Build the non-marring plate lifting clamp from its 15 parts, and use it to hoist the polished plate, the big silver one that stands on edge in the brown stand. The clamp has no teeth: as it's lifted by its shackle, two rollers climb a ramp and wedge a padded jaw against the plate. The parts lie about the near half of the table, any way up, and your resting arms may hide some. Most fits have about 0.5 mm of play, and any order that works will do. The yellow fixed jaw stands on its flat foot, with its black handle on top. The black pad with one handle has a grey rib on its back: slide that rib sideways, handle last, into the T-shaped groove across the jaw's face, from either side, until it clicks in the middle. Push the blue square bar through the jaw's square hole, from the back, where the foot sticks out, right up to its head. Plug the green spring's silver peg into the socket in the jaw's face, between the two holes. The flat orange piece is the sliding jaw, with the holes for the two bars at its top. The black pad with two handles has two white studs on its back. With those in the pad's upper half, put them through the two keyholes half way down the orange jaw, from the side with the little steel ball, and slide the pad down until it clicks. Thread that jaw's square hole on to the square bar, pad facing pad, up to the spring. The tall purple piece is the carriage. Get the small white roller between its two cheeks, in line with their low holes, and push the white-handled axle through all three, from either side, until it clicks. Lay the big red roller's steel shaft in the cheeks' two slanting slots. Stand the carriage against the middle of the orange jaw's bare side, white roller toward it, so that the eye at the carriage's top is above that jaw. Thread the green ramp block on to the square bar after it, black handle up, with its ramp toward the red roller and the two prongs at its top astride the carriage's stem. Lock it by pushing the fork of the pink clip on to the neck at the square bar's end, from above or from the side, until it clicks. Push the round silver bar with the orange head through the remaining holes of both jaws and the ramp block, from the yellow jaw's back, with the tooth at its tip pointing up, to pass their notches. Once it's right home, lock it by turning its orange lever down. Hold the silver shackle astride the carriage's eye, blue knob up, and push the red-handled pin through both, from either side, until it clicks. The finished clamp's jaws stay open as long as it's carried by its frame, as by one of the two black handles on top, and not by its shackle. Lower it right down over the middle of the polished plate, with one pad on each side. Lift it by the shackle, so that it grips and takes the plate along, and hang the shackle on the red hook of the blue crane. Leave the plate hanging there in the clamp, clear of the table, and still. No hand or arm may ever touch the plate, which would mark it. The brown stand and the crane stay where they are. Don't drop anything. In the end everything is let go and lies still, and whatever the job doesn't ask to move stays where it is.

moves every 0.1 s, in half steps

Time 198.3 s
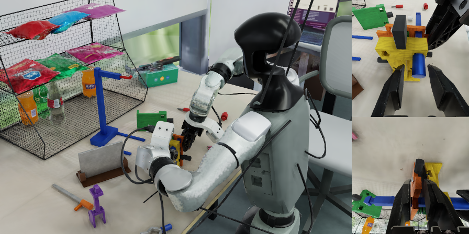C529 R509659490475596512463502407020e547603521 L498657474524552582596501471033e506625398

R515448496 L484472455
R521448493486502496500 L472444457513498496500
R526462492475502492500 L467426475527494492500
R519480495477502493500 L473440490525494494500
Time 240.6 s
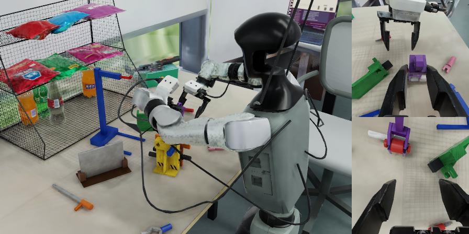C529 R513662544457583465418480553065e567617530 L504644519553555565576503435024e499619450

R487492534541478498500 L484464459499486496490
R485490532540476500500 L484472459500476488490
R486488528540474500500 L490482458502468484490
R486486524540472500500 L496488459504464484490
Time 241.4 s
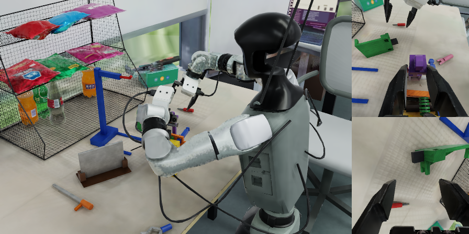C529 R505657551461592492408461508065e557612527 L500644501529554579594499467024e494623423

R487484508536468503500 L506492460508494503490
R485482506534466503500 L501494466506498501490
R484482500532464503500 L498488484508500501490
R486484500532464501500 L499488496506500501490
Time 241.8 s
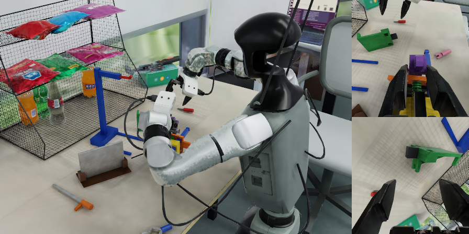C529 R502653551458591501411459481065e556608527 L500644495526553581595501469024e496623416

R488486498530464500500 L500488502
R488486496530462502500 L498492502
R489488494530462502500 L498492502
R489488492530460502500 L496492501
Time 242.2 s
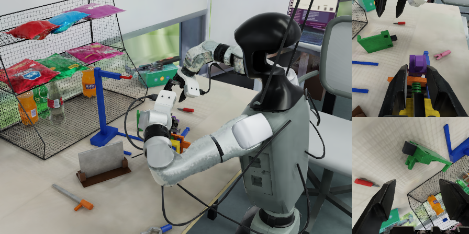C529 R499650550455589507419463454065e555605526 L500643495526552581595501468024e496623416

R489488490528460502500 L498494502
R491492491528460500500 L498498500
R494494489526460500500
R494494489526460502500
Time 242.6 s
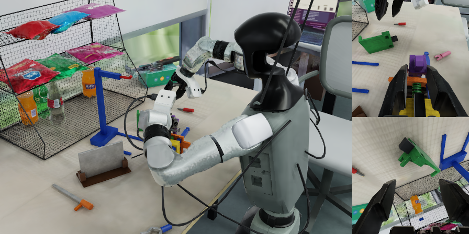C529 R496648547451587508435470430065e556602526 L500643495526552582595501469024e496623416

R498496490524458502500
R498498490526458502500
R501504490526458500500
R501504490526458500500
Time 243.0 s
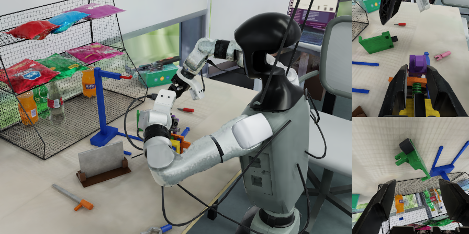C529 R496649545448585506456479413065e558601527 L500643495526551582595501469024e496623416

R505508491524458500500
R509512493524458500500
R516520498525458498500
R522528501525458496500
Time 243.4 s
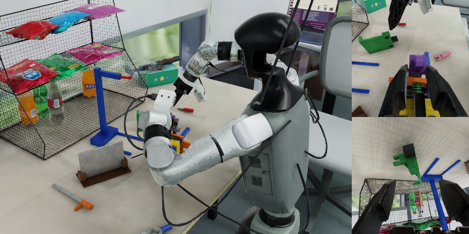C529 R498651543447585503480491402065e561600528 L500643495526551582595501469024e496623416

R518524505517472496500
R511522506512482498500
R505522507509490497500
R507522509509492497500
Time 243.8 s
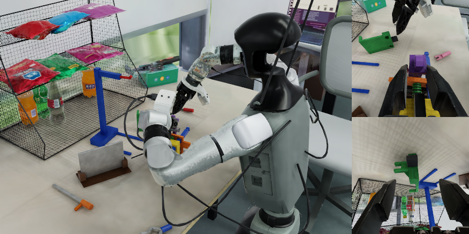C529 R500655543448586503492498400065e562601529 L500643495526551582595501469024e496623416

R507518509509494497500
R505516507506494499500
R505516509506494499500
R504516511506494499500
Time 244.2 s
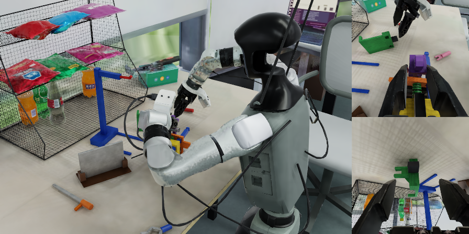C529 R501658543449586503496501400065e563602529 L500643495526551582595501469024e496623416

R505514509506494499500
R503510507
R501504504
R501502506
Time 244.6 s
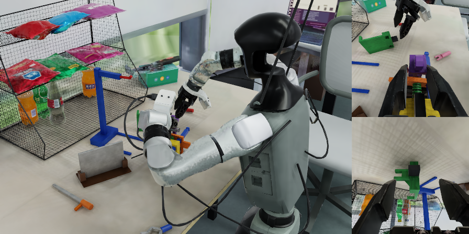C529 R501660543449586502499502400065e563603529 L500643495526551582595501469024e496623416

R501500506
R501500508
R501500508
R501500508
R499500504
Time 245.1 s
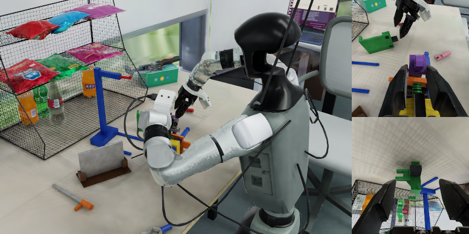C529 R501660544449586503498503400065e563603529 L500643495526551582595501469024e496623416

hold
hold
hold
R492518501498502498478 L500504498
R484534500496502497478 L499508496
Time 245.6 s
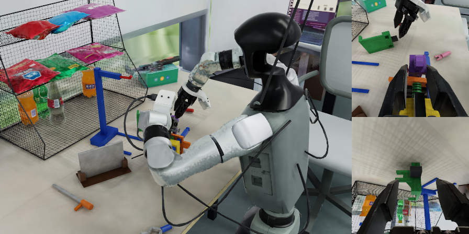C529 R500662543450587503498502400051e561604529 L500643495526551582595501469024e496623416

R488528502496502499488 L499506496
R489522508 L501506496500502500490
R487522506 L501508496
R487520506 L501508496
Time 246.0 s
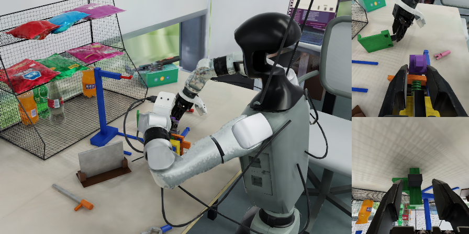C529 R498667543450587501498500400044e558608528 L500644494527551582595500469024e496624415

R491516507 L501510494500504500490
R491514505 L501512494
R493512503 L501512496
R495510505 L500510498
